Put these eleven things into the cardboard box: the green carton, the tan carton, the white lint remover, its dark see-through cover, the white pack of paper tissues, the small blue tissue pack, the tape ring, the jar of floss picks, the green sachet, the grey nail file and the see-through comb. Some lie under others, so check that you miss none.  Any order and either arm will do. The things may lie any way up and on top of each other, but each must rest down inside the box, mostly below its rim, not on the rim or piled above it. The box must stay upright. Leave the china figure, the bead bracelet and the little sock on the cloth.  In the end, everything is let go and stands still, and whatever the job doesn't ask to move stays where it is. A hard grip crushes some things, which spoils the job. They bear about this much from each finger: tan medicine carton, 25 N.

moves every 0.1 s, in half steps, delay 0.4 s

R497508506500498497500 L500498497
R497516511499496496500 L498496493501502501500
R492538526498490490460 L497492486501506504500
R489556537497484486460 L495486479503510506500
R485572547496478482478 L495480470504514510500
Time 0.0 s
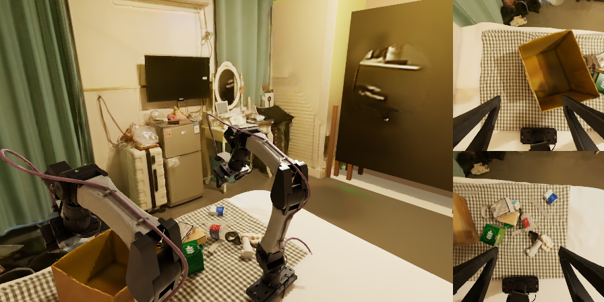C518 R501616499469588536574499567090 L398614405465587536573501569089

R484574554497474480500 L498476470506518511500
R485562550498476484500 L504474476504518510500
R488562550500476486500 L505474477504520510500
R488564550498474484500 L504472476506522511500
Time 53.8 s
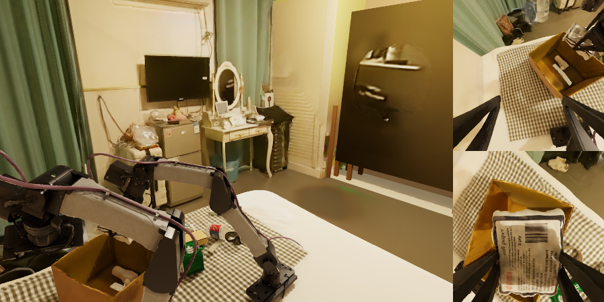C518 R408635445453588495514513598071 L393602386460576551587514548089

R433546471480532512500
R447570485487524502500
R458582495493516496500
R466576500497510497500
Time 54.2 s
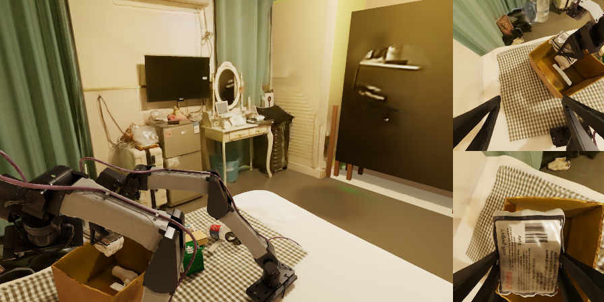C518 R399636435445583492530529591071 L393602386460576551587514548089

R469572503499508499500
R472574503500504500500
R475580503501502499500
R476586502
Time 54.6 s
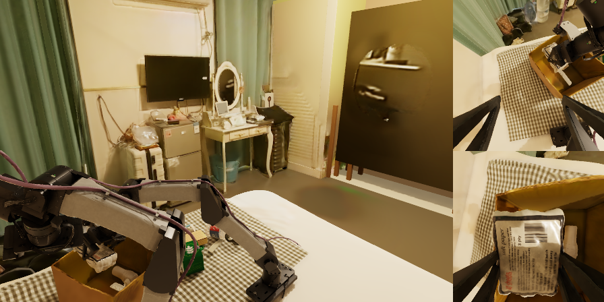C518 R395649431449586492542532585071 L393602386460576551587514548089

R475580503503502503500
R475568503502502507500
R469546503502502510500
R472538503502500513500
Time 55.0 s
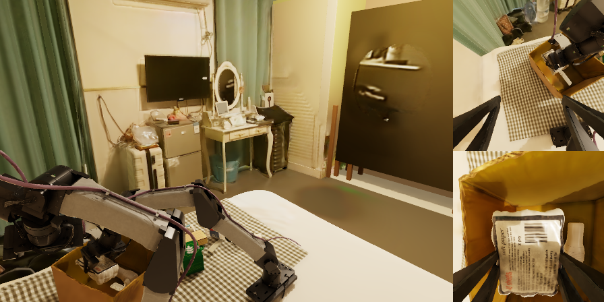C518 R395661431455589493545530584071 L393602386460576551587514548089

R470532502502500513500
R475532503502500513500
R473526502502500513500
R476524502502500513500
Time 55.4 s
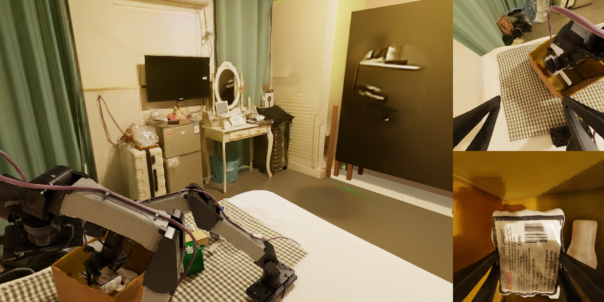C518 R395672431459591493547528584071 L393602386460576551587514548089

R476522502503500511500
R477522503502500510500
R477522503502500510500
R479522502502500510500
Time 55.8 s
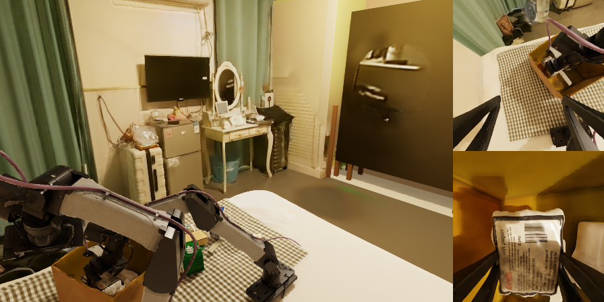C518 R395676431458591493546528584071 L393602386460576551587514548089

R482518502502500510500
R482514502502500510500
R482508502502500510500
R480506503502500510500
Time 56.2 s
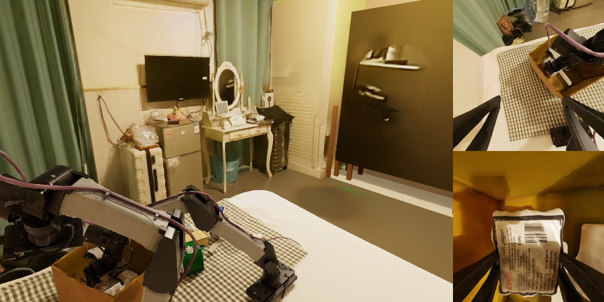C518 R394678431458590493546528584071 L393602386460576551587514548089

R480504503503500508500
R482504502503500508500
R484504502502500507500
R487504502500500506500
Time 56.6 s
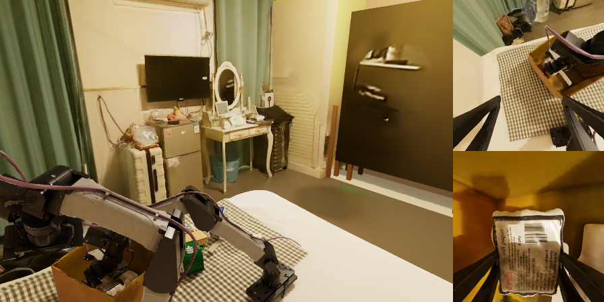C518 R394680431457590493546528584071 L393602386460576551587514548089

R492502500
R496502501
hold
hold
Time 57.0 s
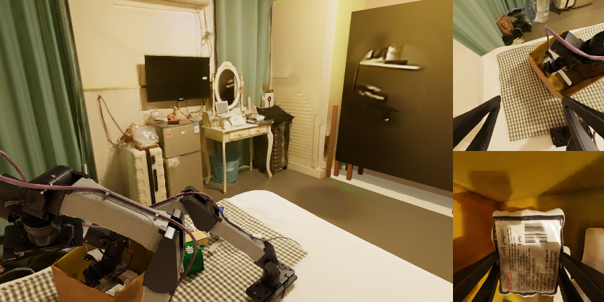C518 R392680432455589493546529584071 L393602386460576551587514548089

hold
hold
R501500501501500499519
R503500500501500499519
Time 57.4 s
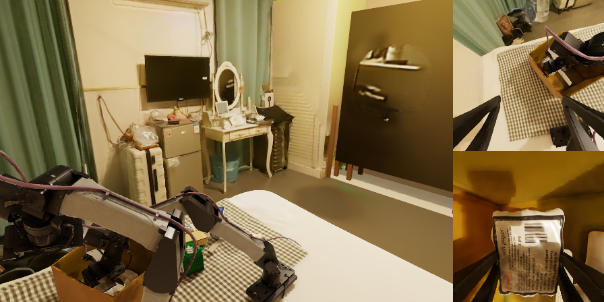C518 R391680432454588493545530584071 L393602386460576551587514548089

R501500501500500500512
hold
hold
hold
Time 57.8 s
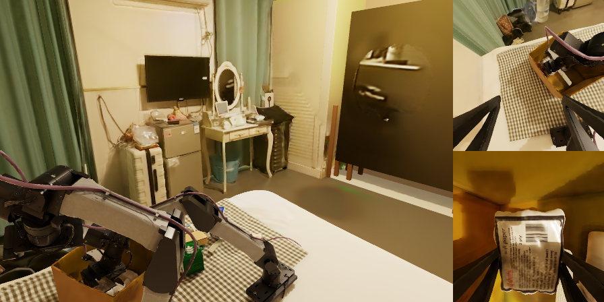C518 R391680432454588493545530584083 L393602386460576551587514548089

R501494501
R501488501
R501468501
R501448499
R500414500
R496384499500500506500
R499362501500500511500
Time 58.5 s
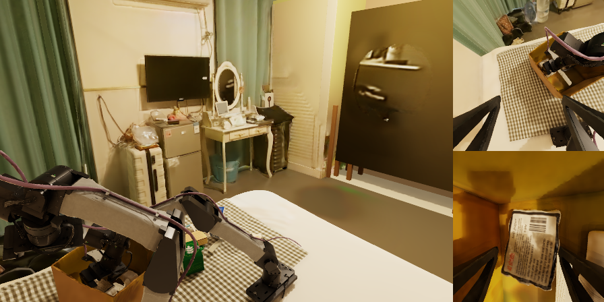C518 R392680432454589494546530584089 L393602386460576551587514548089

R506354500500500514500
R516344504500500517500
R514322505500498525500
R511350506500498523500
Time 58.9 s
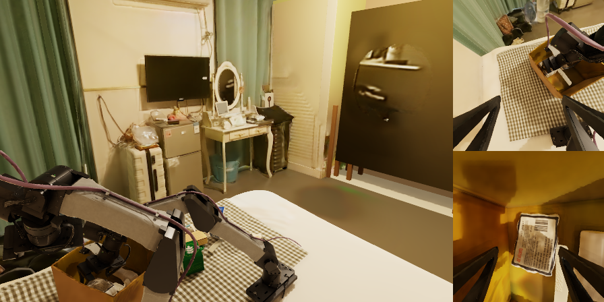C518 R390672432453588494545530584089 L393602386460576551587514548089

R520366514503494520500
R529384522506492514500
R550408540509486503500
R566416556511480497500
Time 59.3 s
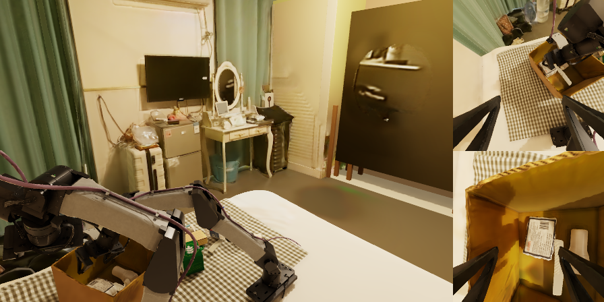C518 R391656432449586493543533584089 L393602386460576551587514548089

R557428547508482497500
R564440546508478494500
R571452541510474490500
R577460544510472487500
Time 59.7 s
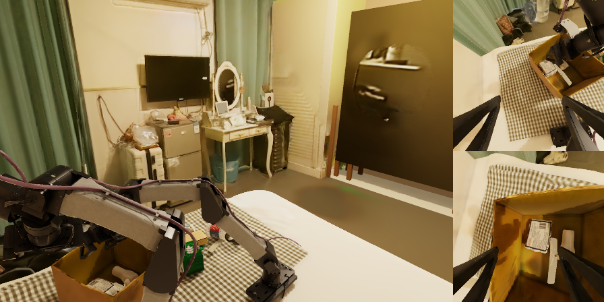C518 R394646435447584494539531587089 L393602386460576551587514548089

R584462551510470487500
R587464554508470489500
R587464551508468491500
R587468548508466494500
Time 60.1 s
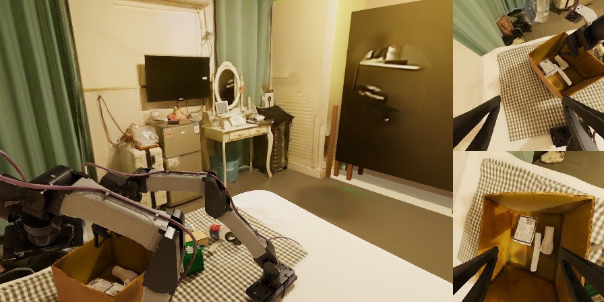C518 R402643444452588495533524591089 L393602386460576551587514548089

R583472547508466497500
R575474540507466498500
R570480540506468503500
R570488540506466503500
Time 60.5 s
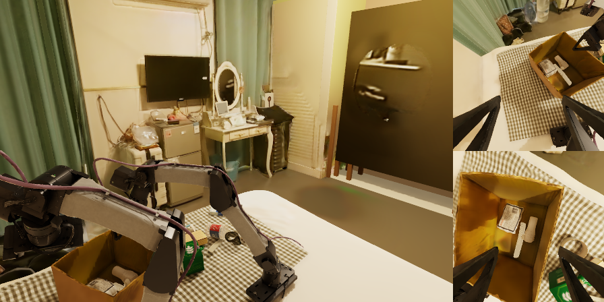C518 R413642455461592494525517596089 L393602386460576551587514548089

R561490535504470504500
R553494537506470508500
R549500536504470510500
R550504535504470510500
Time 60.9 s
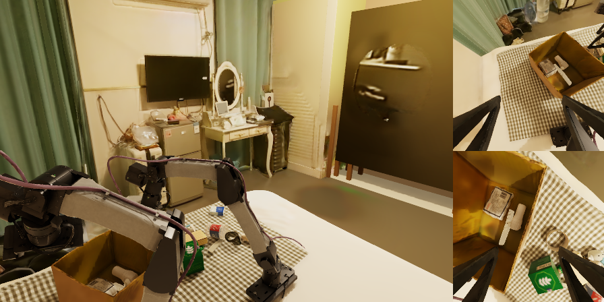C518 R425644464467594493513512598089 L393602386460576551587514548089

R549506539506470511500
R549508539506470511500
R550510540506468511500
R530496526504474513500
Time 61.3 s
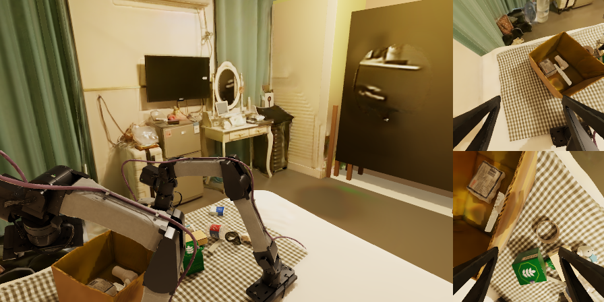C518 R435650472471595491502510599089 L393602386460576551587514548089

R531496528504474513500
R534500528506474511500
R547510535504472510500
R539502529504478510500
